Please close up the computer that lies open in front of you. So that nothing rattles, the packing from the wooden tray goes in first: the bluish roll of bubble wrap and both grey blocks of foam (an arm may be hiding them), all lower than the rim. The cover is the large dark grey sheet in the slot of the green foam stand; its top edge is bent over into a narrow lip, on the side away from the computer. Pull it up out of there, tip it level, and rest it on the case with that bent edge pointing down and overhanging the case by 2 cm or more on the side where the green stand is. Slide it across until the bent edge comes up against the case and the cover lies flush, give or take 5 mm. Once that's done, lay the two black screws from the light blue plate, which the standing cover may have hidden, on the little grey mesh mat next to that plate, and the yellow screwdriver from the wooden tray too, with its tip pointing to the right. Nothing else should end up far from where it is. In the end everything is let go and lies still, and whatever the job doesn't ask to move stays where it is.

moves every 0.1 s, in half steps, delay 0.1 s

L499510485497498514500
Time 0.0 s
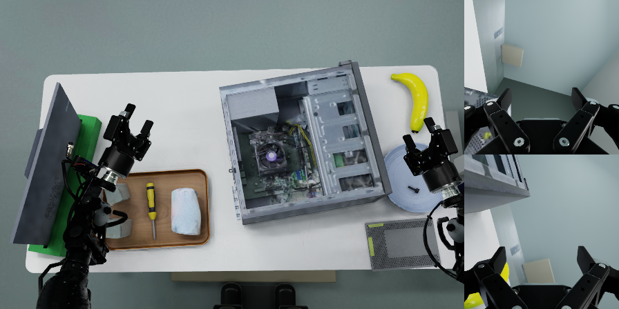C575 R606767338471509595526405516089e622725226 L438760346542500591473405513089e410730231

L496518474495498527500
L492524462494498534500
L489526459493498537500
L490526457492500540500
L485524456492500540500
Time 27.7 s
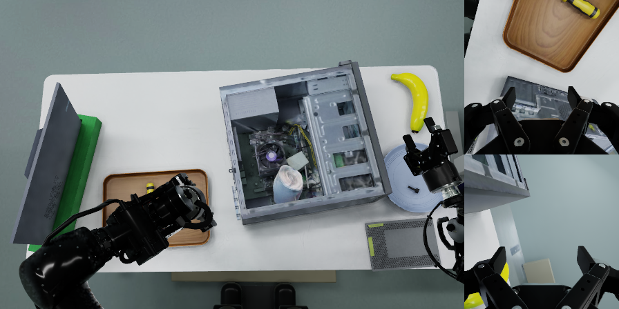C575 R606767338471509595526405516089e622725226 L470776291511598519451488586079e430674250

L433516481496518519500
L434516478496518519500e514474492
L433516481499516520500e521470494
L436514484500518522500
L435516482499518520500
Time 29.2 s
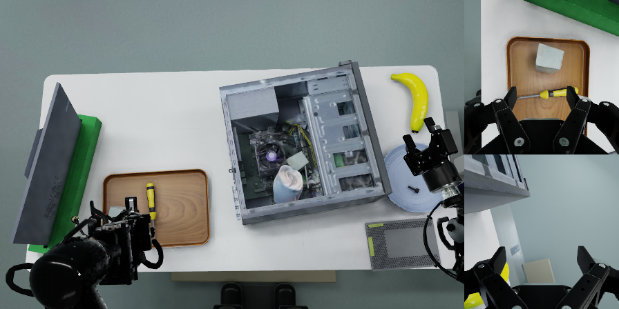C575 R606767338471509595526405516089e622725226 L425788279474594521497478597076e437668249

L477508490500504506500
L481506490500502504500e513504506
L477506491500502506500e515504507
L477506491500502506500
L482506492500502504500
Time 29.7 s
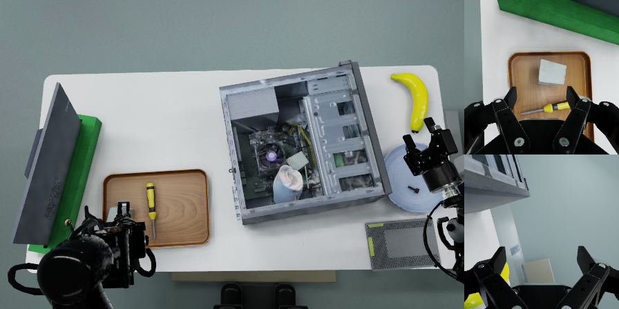C575 R606767338471509595526405516089e622725226 L420789277470593522501477597076e438670251

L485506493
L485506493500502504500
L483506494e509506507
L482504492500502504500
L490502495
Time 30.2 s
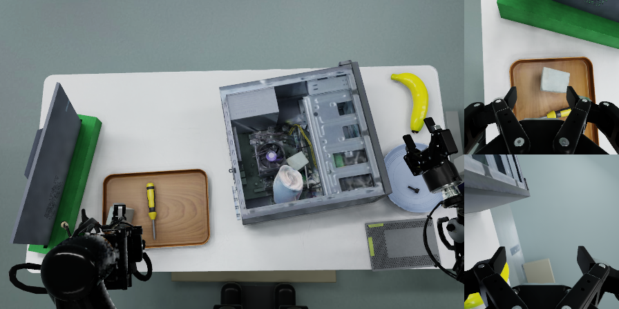C575 R606767338471509595526405516089e622725226 L416790276468592523503476597076e439671252

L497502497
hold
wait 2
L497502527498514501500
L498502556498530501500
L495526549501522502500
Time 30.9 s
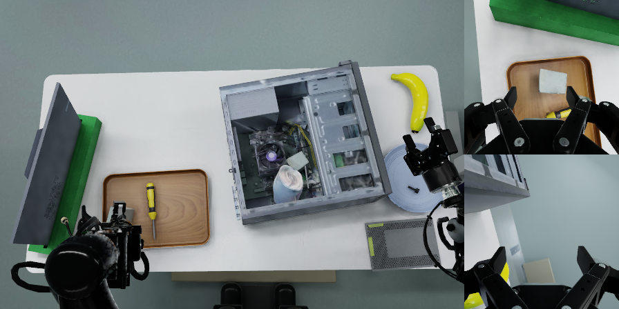C575 R606767338471509595526405516089e622725226 L416791282470592526514477596076e439673253

L490552525501506502500
L492560507
L494550507
L495536504
L497528503
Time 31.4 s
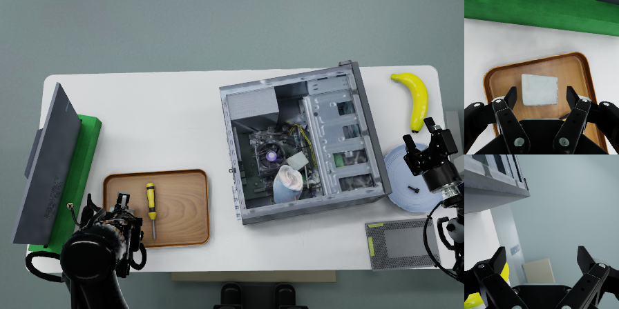C575 R606767338471509595526405516089e622725226 L414802286470591527517477596076e440682257

L499516503499500498460
L502506499499500498460
L500500500500500500460
L499500498500500500477
L499500498500500500479
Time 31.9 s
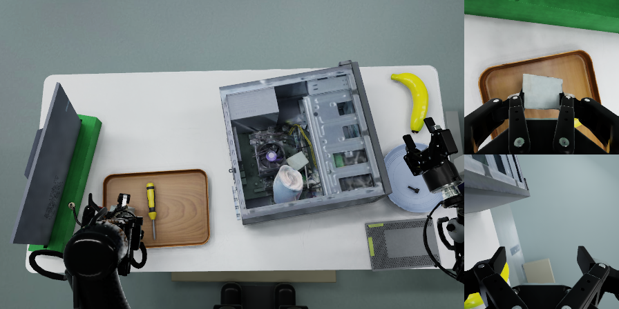C575 R606767338471509595526405516089e622725226 L414804287471592527517477596045e440683257

L499500498500500500479
L498500501500500500479
L500480500
L500460500
L506424504
L512398508
L516384515e497402448
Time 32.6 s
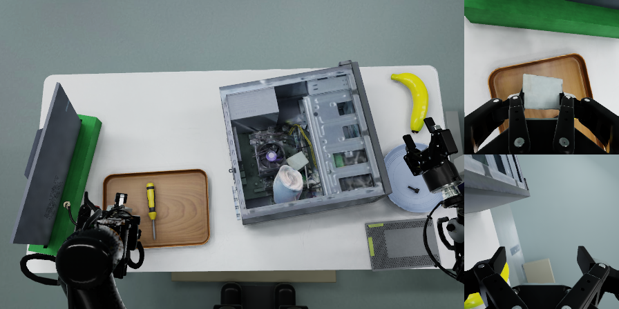C575 R606767338471509595526405516089e622725226 L415791286470592526516478596045e440674253

L517382517e496408439
L511428513
L504472511
hold
hold
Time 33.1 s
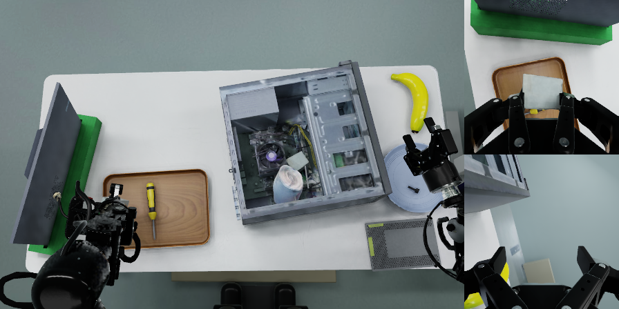C575 R606767338471509595526405516089e622725226 L417776288471592527517477596045e439661245

hold
L527494509501498487490
L555488520502496471490
L568484527504494464490
L566482528503492463490
L566482528501492463490
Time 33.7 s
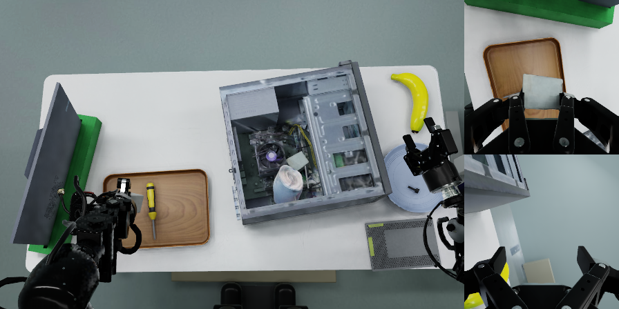C575 R606767338471509595526405516089e622725226 L428774291488596527509474596045e436659243

L567482530501492463490
L568484527501492463490
L566486526500490461490
L566486526498490462490
L563486525498490462490
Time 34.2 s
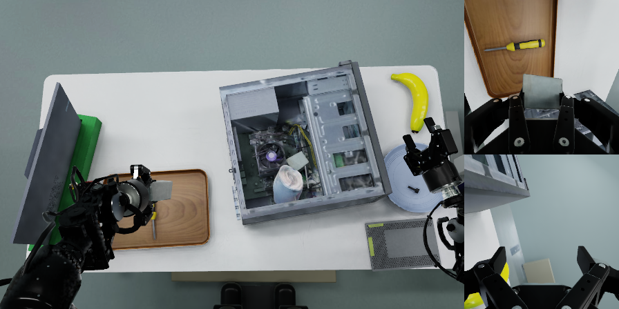C575 R606767338471509595526405516089e622725226 L447770299522594527491474596045e429662241

L565486524498492462490e472528504
L563488525497490463490
L563488525497490465490
L562490523495492465490
L564488523496492467490
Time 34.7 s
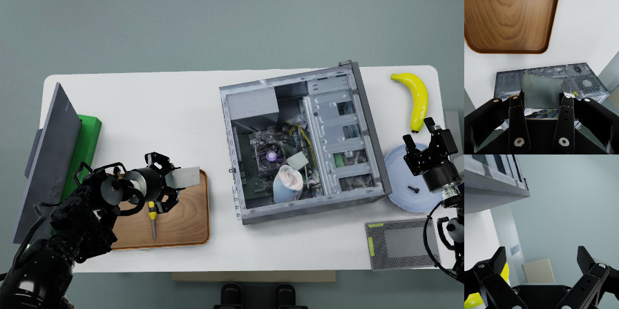C575 R606767338471509595526405516089e622725226 L464766305550582528476482595045e425668244

L563490525496492472490
L567490524495494476490
L567490524496496478490
L568492521497498482490e510530520
L566496522497498486490e512528521
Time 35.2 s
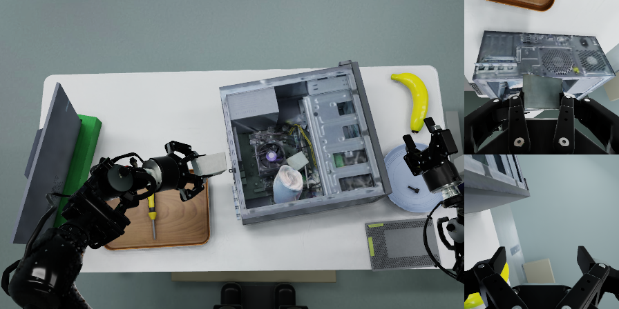C575 R606767338471509595526405516089e622725226 L481763312565570529468490594045e427675249

L567502524497498493490
L567506524498498494490
L571514524
L567522524
L566532522
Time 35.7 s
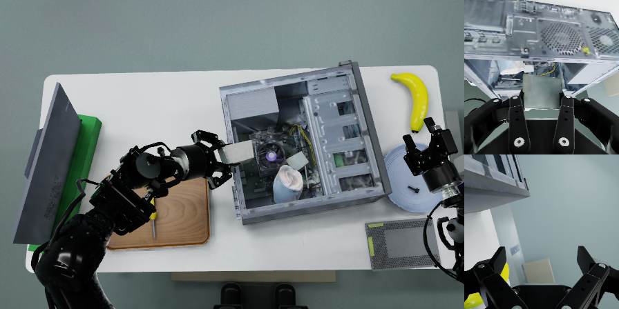C575 R606767338471509595526405516089e622725226 L497764318568567529466493594045e435682254

L562540523e540552526
L559548520e539560524
L552552519
L546556514
L543552511
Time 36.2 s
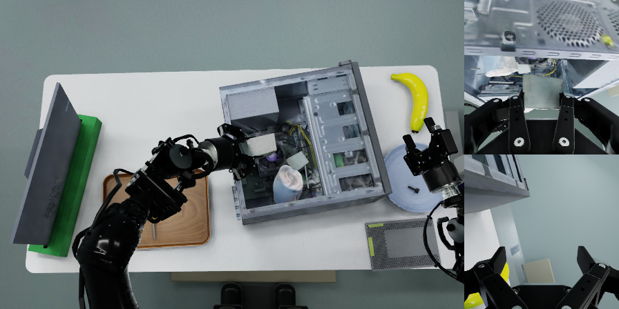C575 R606767338471509595526405516089e622725226 L510774325567568530466492594045e445693260

L532540505
L525534503
L519530504
L516530502
L513524501e507536497
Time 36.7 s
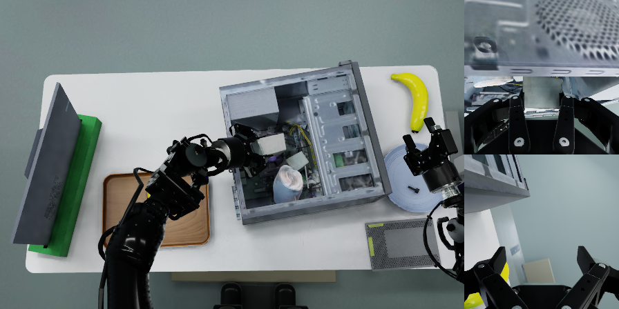C575 R606767338471509595526405516089e622725226 L515782327568568529466493594045e452703261

L513520499e505532496
L508514499
L506514498
L504514499
L504516499
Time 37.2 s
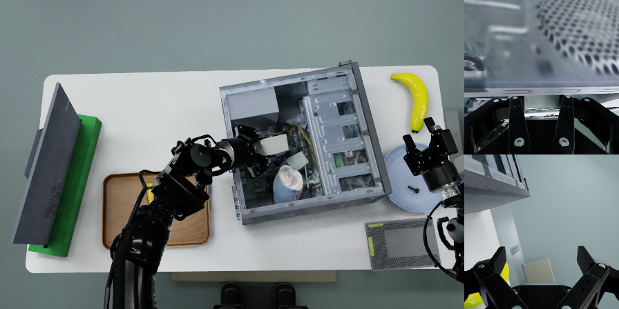C575 R606767338471509595526405516089e622725226 L517786328568568529466493594045e454709260

L506516498
L506512498499500498519
L503506497499502498519
L501502497500500500516
hold
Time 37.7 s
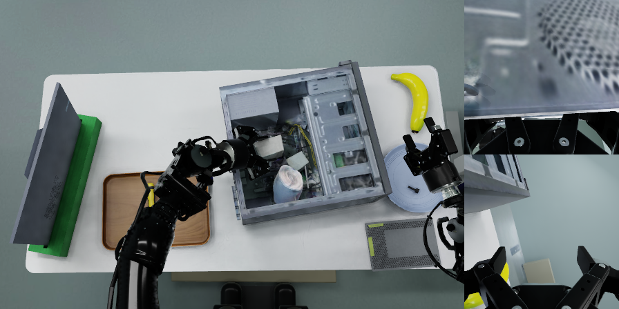C575 R606767338471509595526405516089e622725226 L517788327568567529467493594063e455711260

hold
hold
hold
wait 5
L485468499503504503500
L471436498507506506500
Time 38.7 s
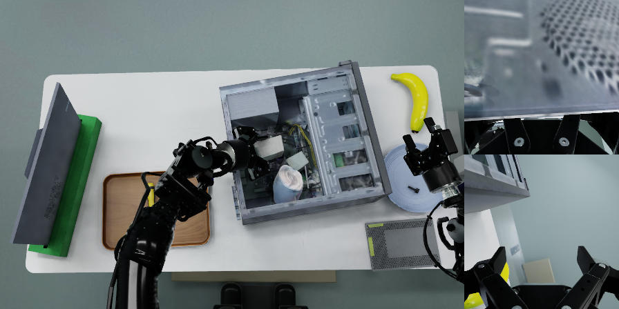C575 R606767338471509595526405516089e622725226 L517787326568568528468493594063e453706260

L445416502515510516500
L430416497519516523500
L426424496523520526500
L430434495523520526500
L436444494522520524500e459438477
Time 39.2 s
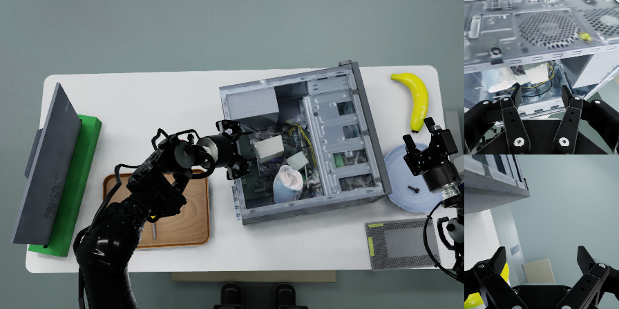C575 R606767338471509595526405516089e622725226 L501769325558576530485474595063e442687258

L438450496521520522500e460448474
L438454494521518522500
L438458494521520522500
L440456493521522522500
L438458494521520522500
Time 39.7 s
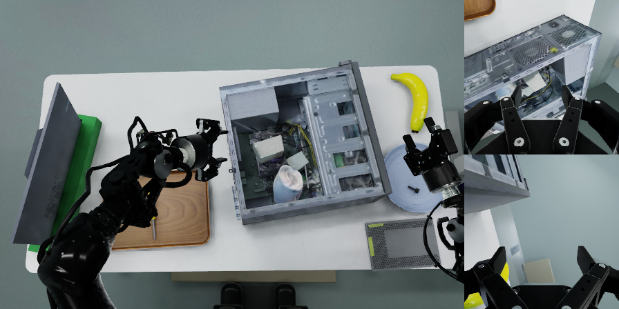C575 R606767338471509595526405516089e622725226 L485759323547581535510456589063e434674251

L440458493523520521500
L439460491521522522500
L439460491519522523500
L438460494521522522500
L438460494521524522500
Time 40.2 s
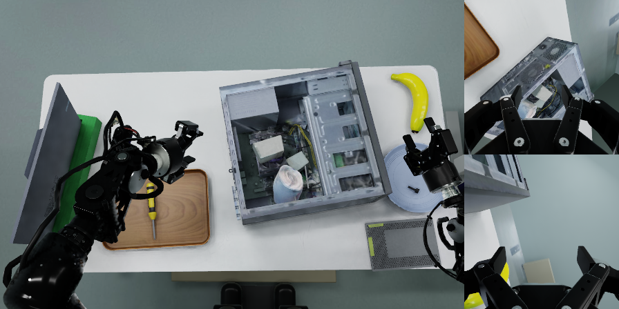C575 R606767338471509595526405516089e622725226 L469749321537583542538445575063e428664242

L437462492519524523500
L439460491519522523500e482470460
L439460491519522523500e482472458
L441460490518524525500
L439460491517524523500
